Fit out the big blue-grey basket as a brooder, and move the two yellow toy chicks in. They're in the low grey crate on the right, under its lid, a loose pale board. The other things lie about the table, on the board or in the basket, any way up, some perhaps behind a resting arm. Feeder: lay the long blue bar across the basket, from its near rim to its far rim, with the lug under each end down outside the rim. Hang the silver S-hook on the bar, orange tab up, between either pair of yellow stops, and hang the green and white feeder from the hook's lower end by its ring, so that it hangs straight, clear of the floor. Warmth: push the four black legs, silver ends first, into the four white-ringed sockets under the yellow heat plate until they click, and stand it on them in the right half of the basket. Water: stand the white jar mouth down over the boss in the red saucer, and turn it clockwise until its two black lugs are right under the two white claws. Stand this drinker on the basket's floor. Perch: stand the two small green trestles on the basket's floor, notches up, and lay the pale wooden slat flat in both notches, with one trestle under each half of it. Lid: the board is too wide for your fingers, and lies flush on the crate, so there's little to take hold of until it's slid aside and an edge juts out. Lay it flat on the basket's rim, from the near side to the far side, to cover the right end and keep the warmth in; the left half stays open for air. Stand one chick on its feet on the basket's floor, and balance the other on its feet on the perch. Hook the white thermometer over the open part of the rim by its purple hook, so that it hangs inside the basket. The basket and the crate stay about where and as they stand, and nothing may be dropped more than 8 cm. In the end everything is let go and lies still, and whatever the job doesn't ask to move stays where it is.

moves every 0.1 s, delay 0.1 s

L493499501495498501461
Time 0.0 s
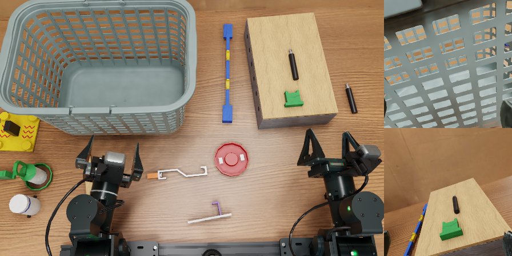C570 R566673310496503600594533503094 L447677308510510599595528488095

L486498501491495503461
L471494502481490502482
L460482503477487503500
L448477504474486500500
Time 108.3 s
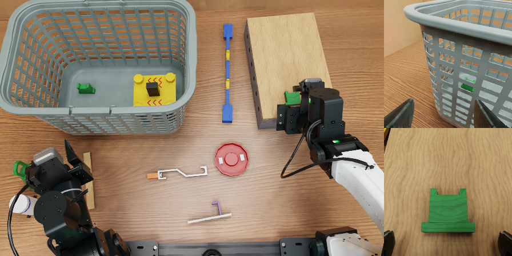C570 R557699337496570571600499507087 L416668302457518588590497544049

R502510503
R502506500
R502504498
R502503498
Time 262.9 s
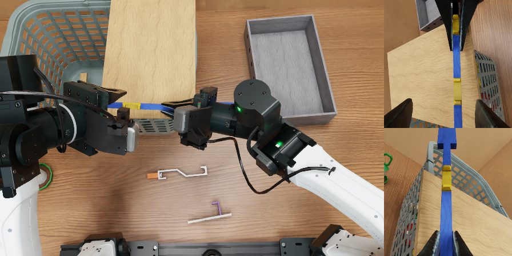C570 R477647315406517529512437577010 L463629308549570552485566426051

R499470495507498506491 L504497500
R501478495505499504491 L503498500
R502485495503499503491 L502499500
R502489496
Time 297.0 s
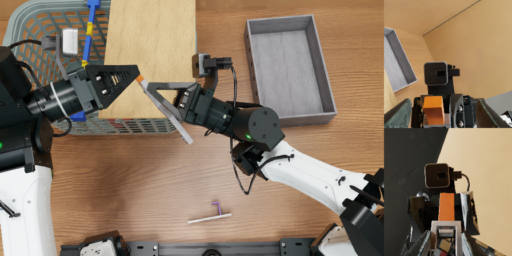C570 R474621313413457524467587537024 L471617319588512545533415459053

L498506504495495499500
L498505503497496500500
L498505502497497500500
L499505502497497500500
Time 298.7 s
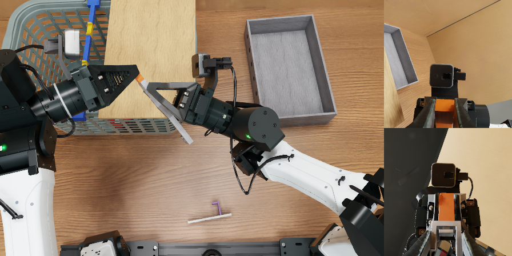C570 R474622313413457524467587537024 L470619320586514548534413465014

hold
hold
hold
hold
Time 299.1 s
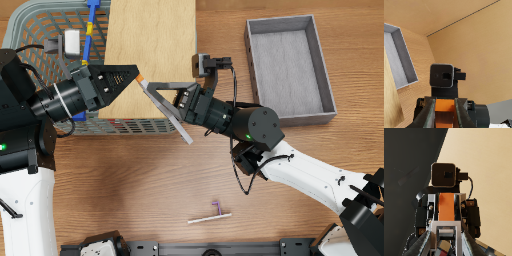C570 R474622313413457524467587537024 L470619320587514548534413465014

hold
hold
R501499499500499500530
R501499499500499500530
R500499499500499500523
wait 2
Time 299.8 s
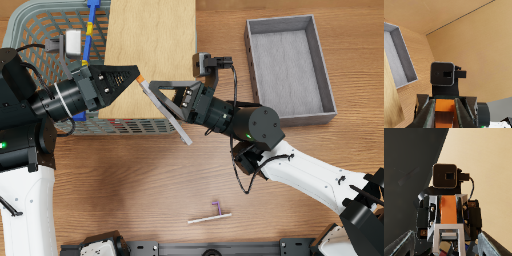C570 R474621314413457524467587538053 L470619319587514547533413464014

hold
R506504496
R512508494
R520514492 L499498500
R526521491497499498500 L499497499
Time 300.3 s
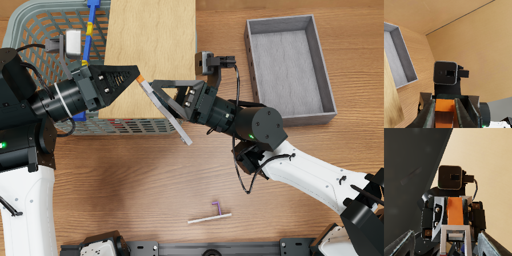C570 R477621313414454524466585540053 L470619319587514547533413464014

R522521492497499497500 L492496495502498501490
R517518493497499497500 L486494492504496503490
R510515493497498498500 L471502487506490508490
R506513495497498498500 L460509484509485514490
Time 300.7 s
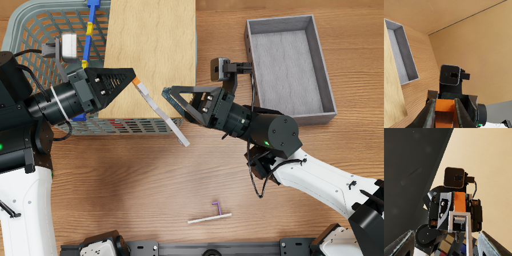C570 R482623312414455524466585540053 L467621318585516550534411470014

R503512496497499498500 L450519482513480522490
R502511496497499498500 L444525483515478530490
R502511496497499498500 L441531482513478536490
R502512496497499498500 L440537481509479539490
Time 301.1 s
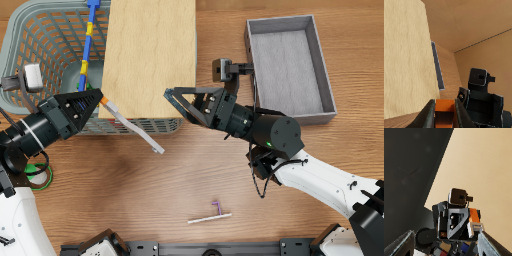C570 R483624312414455524466586539053 L451627312567526569554419479014

R501508497 L438542480503482539490
R501504498 L437543478498485538490
L437539475495489537490
L437536473493492536490
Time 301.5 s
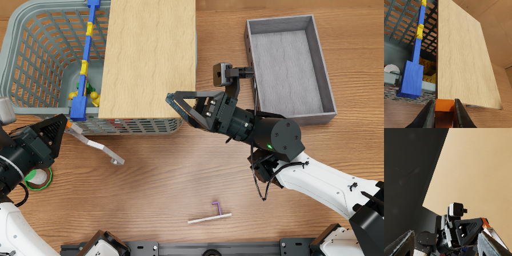C570 R483626311413457524467587537053 L431637305536543583581441496014

L439535469491497535490
L441533466489501533490
L444532463488505531490
L445530462489507530490
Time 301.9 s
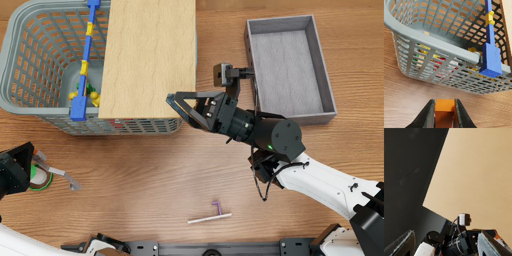C570 R484626311413457524467587537053 L408650293511560579594468511014

L451528460489510528490
L456527460490512525490
L467521468492512520490
L477516475493511516490
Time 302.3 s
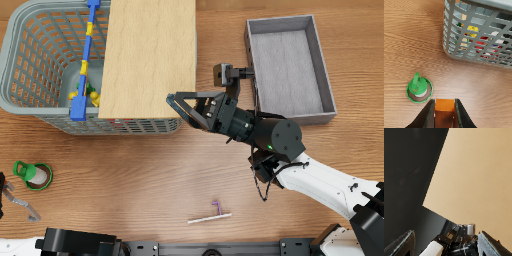C570 R484626311413457524467587537053 L393658282501568573599489509014

L489507486496509511490
L494502492498506508490
L497499497499504504490
L498499498499502502490
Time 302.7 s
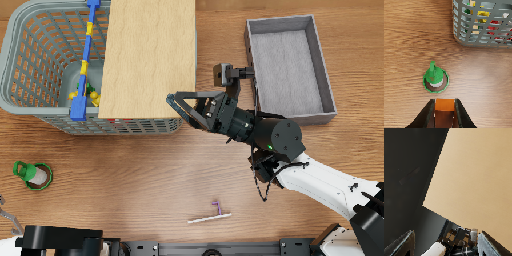C570 R484626311413457524467587537053 L389661278499571570600499502014

L498499498
L498499498
L499499498
hold
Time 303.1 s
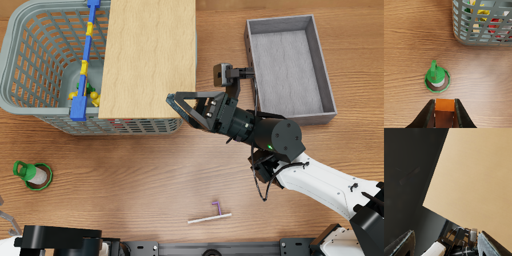C570 R484626311413457524467587537053 L389661278499571570600500501014

hold
hold
hold
hold
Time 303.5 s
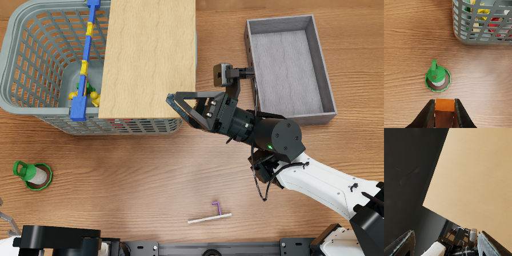C570 R484626311413457524467587537053 L389661278499572570600501501014

L503500508505499500490
L506501516510498500490
L512500531521497497490
L519497542530497494490
L522493547535501491490
L524491546537504488490
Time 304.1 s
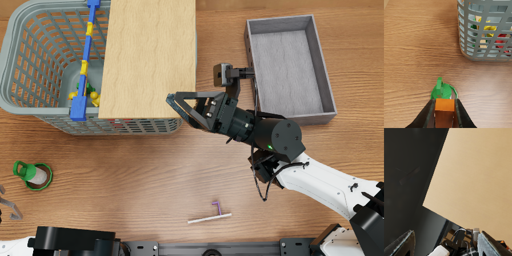C570 R484626311413457524467587537053 L389663287493555583600507503014

L517491536531506488490
L514493527525507488490
L508492516516506491490
L506496510510505491490
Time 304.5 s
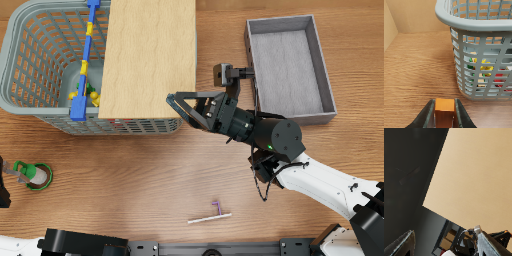C570 R484626311413457524467587537053 L388661295497534594600507501014

L506499507507504492490
L507498506505503495490
L508497505504503497490
L508498505503503497490
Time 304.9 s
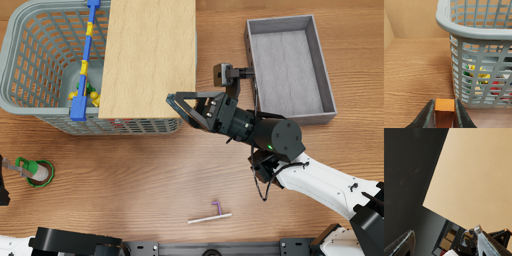C570 R484626311413457524467587537053 L388661296499530595600502500014

L508498505503503497490
L508498505503503497490
L507499504503502497490
L505500502502501498490
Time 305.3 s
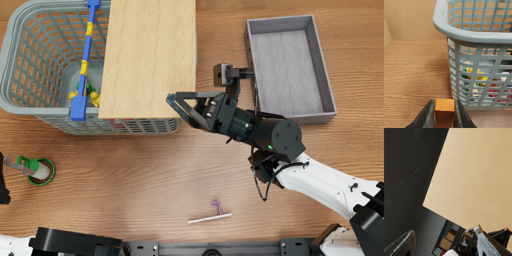C570 R484626311413457524467587537053 L389660297502528596600501498014

L504502500
L503501500
hold
hold
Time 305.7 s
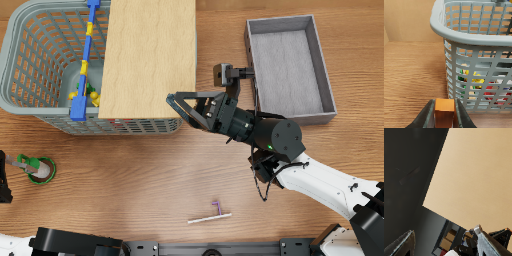C570 R484626311413457524467587537053 L390660297503527596600499498014

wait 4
L497501500
L494501499
L488501499
L482501499
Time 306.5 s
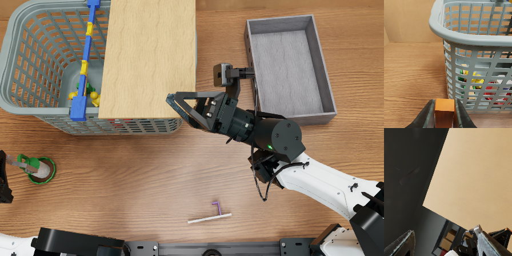C570 R484626311413457524467587537053 L390661297503527596600499498014

L477499499
L474494499500500503490
L475493499500500504490
L475494499500500505490
